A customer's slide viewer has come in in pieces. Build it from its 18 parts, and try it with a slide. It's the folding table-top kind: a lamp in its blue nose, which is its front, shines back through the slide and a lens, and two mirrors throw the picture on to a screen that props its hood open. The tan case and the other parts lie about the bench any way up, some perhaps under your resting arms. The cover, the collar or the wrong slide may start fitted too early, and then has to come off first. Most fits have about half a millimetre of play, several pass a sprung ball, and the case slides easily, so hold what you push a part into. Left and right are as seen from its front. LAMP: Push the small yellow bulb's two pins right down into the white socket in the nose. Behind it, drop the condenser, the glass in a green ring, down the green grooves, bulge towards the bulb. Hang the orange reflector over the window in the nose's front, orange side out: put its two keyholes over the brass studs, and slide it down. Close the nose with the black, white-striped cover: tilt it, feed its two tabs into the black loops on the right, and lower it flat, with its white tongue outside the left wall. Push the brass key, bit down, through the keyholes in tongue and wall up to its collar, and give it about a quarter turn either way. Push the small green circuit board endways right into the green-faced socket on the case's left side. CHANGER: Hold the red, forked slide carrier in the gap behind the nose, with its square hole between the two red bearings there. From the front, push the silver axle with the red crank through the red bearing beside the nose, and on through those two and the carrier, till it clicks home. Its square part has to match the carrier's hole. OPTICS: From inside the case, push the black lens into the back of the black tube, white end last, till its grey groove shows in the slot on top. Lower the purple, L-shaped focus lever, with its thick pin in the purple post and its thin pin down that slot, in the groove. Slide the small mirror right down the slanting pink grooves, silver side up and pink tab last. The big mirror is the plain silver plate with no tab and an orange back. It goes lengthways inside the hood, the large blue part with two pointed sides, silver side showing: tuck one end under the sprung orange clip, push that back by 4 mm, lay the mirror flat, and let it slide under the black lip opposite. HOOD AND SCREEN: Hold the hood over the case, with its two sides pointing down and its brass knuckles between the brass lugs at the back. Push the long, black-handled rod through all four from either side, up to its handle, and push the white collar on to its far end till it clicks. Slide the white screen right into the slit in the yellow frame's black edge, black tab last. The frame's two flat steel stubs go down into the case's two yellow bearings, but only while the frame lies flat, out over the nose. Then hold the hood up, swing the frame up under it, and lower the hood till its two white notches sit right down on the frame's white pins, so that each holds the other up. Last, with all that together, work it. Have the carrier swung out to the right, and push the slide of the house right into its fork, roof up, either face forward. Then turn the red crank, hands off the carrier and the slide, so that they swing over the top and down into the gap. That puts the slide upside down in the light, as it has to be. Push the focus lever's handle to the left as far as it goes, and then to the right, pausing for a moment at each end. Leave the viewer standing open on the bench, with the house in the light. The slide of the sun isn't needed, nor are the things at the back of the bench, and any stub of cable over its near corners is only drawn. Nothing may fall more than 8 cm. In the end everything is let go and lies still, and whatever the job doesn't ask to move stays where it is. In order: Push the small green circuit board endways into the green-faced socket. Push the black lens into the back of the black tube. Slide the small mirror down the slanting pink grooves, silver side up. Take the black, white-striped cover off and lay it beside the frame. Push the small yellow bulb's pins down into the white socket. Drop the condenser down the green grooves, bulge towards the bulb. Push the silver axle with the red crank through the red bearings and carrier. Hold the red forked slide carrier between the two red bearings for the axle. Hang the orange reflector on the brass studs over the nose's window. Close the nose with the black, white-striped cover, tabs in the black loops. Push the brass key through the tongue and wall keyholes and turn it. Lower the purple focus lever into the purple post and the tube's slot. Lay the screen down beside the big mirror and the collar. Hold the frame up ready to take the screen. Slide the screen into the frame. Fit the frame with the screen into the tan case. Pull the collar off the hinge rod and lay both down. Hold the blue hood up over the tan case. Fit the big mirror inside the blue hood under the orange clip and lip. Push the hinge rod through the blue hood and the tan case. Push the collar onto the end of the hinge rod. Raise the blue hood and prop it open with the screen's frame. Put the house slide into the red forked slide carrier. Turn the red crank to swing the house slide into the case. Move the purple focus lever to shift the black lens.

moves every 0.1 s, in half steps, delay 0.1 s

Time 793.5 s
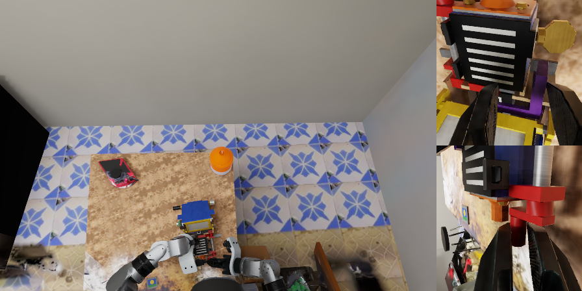C564 R496780275416553515554583511010e555745235 L484775291518596521405522480034e438728254

L514496500
L512496500
L512496500
L512496500
L512496500
L512496500
L512498500
L508498499
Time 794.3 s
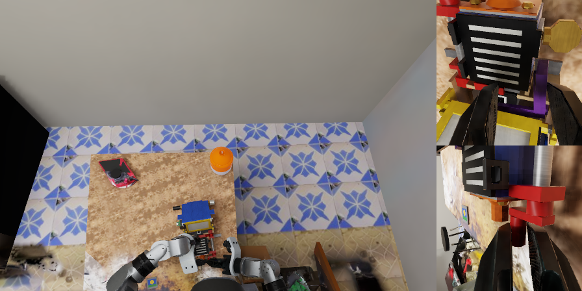C564 R496780275416553515555583511010e555745235 L484774291519596521405523481034e438728254

L506500499
L506500499
L506498499
L506498499
L506498499
L506500499
L506500499
L506498499
L506498499
L506500499
L506500499
L504500499
L506498499
L506500499
L508498499
L510498499
L510498499
L510498499
L510498499
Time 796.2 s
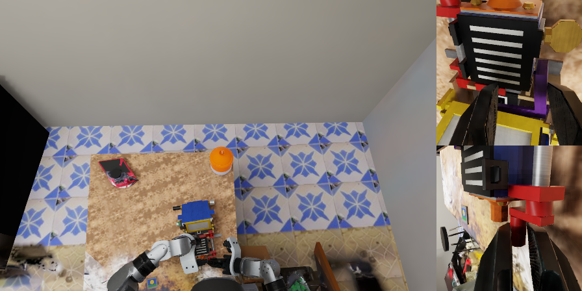C564 R496780275417553515555583511010e555745235 L485774291518596521405523481034e439729254

L510498499
L508498499
L506498499
L506498501
L506498499
L506498499
L504498499
L506498499
L506498499
L506498499
L506498499
L506498499
L506498499
L504498499
L496498497
L488498496
L483488491
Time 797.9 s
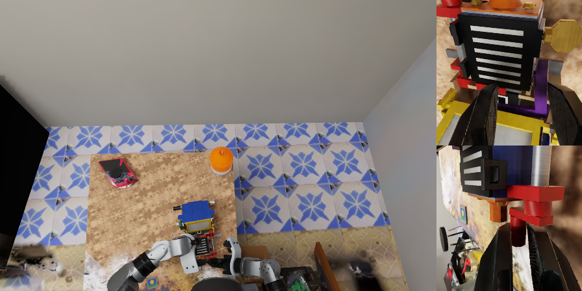C564 R497780275417553515555583511010e555745235 L485774291520596521405524481034e438728254

L477476489
L464462485
L448456484499496508500
L444454484499496508500
L450454483499496506500
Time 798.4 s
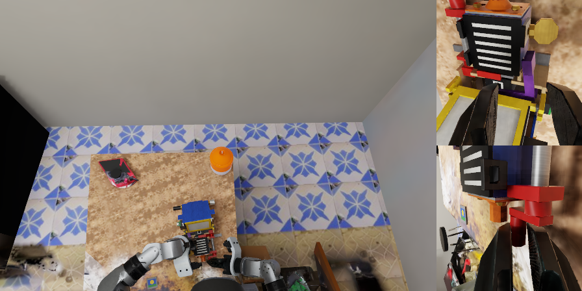C564 R497780275417553515555583511010e555745235 L481767288523595521405526482034e434724251

L458464486499498506500e470450482
L465474491499498506500e476454484
R500498500500502502514 L474488496499496506500
R500498500500502502513 L482500497497496506500
R500500500500500500510 L482504499499496506500
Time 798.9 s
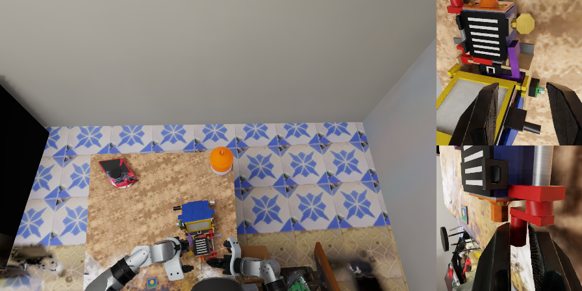C564 R496780275416553515554583510017e555745235 L477760285523595521405527483034e429716249

R502502502 L480504501499496508500
R502502502 L479504503499496508500
R504504501 L479504503499496508500
R514498498 L479504503499494508500
R523492497 L479504503499494508500
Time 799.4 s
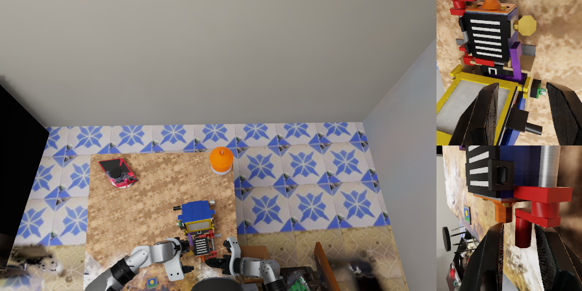C564 R496779275416552515554584511022e555745234 L477760285524595521405528483034e429716248

R533480495 L479504503499494508500
R541476496 L479506503499494508500
R541472494 L479504503499494508500
R537474495 L479504503499496508500
R531476496 L479506503499496508500
